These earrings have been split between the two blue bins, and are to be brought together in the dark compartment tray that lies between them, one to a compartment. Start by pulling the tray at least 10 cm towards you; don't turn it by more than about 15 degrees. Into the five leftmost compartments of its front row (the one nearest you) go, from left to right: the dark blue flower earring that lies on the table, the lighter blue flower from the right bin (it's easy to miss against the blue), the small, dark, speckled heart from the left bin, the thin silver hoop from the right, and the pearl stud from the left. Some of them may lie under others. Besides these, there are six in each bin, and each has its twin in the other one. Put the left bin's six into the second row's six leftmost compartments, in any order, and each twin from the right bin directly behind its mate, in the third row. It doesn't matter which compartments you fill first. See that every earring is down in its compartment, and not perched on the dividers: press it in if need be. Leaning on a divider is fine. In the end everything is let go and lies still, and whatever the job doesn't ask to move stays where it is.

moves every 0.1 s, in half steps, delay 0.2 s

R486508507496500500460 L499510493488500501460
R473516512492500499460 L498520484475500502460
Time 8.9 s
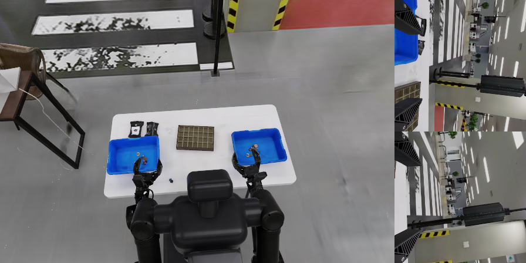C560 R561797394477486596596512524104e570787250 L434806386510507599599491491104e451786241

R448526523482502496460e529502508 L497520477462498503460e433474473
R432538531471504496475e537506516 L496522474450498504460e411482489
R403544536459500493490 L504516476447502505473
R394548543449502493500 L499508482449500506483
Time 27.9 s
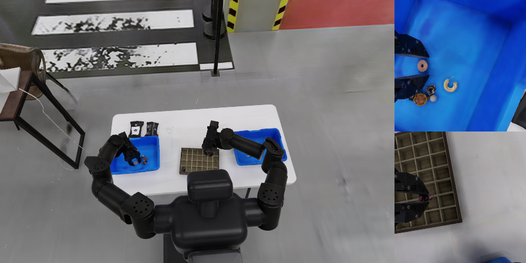C560 R515844401500600500597500478014e585761356 L401860395501600500588499547032e397750333

R478536499
R492528499
R499518502
R499514497
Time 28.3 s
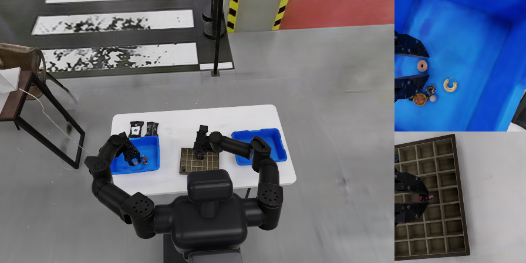C560 R504851399499600500598501482014e574762358 L401860395501600500588499547032e397750333

R496506498
R497504497e495492507
R496500498e495490507
hold
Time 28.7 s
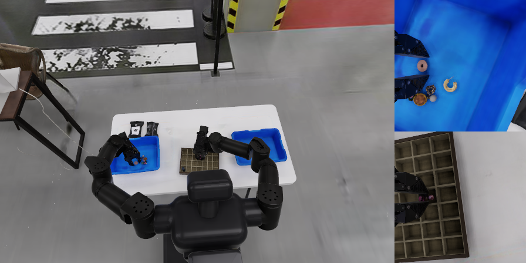C560 R504853399500600500598500481014e573762358 L401860395501600500588499547032e397750333

hold
R496498500
hold
hold
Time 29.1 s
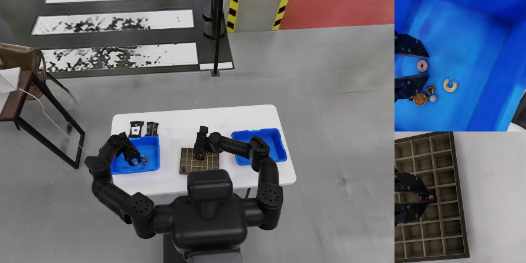C560 R504853399500600500598500482014e573761359 L401860395501600500588499547032e397750333

hold
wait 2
R501500498498500499520 L500500500502500501484
R501500498498500499520 L500496500502500501484
R502500501500500500515 L499498497500500500488
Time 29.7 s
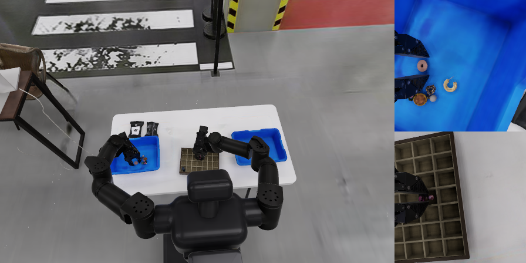C560 R504853399500600500598500482016e573761359 L401860396501600500588499547030e397750333

R500500500500500500505 L498500499500500500495
R502482501
R506462501
R544450509502484501500 L500490500500500500506
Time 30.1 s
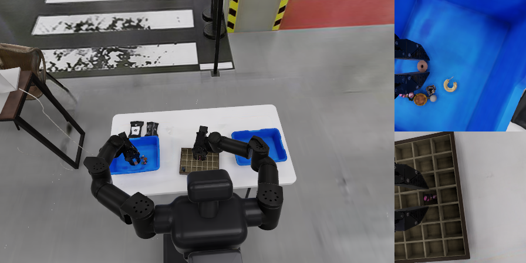C560 R504853399500600500598500482032e574760359 L400860395501600501588499547021e396749332

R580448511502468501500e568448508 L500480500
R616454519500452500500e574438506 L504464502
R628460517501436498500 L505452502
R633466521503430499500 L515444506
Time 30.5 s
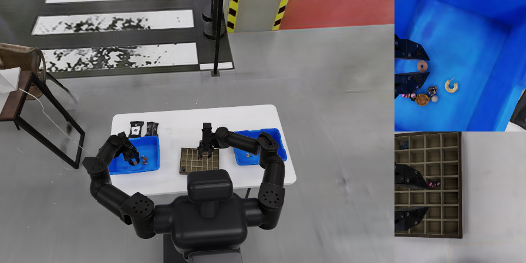C560 R515844400499600499600501500032e583754360 L400858395500600500588500547021e395748331

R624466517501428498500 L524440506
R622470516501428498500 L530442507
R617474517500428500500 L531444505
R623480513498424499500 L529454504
